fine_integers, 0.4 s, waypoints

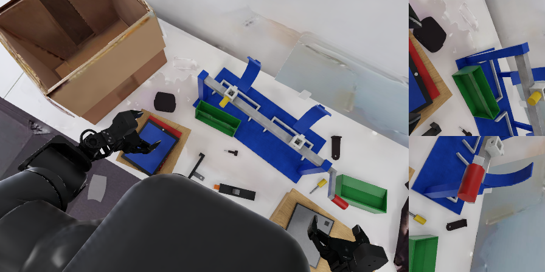R 260 -333 208, 78 23 -58, 27 -96 -2, 107. L 245 251 180, 67 -33 -67, -49 -87 -6, 97. Camera 159 20 966, 17 9 -98, 47 -88 0
26014,-33297,20806,-26546,-3513,-13601,10740,24470,25078,17960,26400,-7244,11947,9652

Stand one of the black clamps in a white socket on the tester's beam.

26014,-33297,20806,-26546,-3513,-13601,10740,23446,19431,16263,25917,-9476,10708,9039
